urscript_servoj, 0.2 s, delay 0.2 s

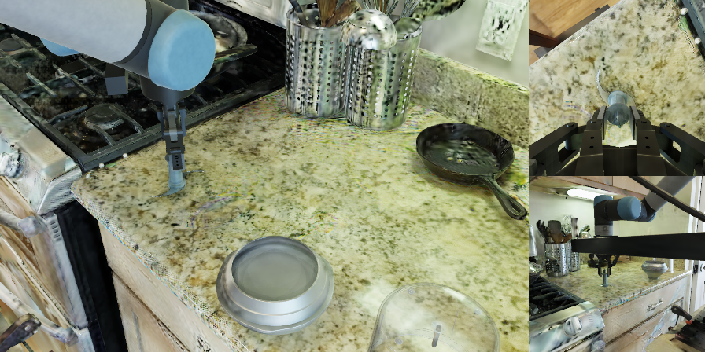R joints -173 -85 121 -126 -90 -143, 434 187 74, 0 0 -100, 50 87 0, 25. Camera 86 -433 552, 52 61 -60, 76 -64 0
servoj([-3.0222, -1.4775, 2.1164, -2.2076, -1.5703, -2.4975])
rq_move(179)

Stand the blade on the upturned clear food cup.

servoj([-3.1819, -1.6656, 1.9715, -1.8731, -1.5721, -2.7193])
rq_move(224)
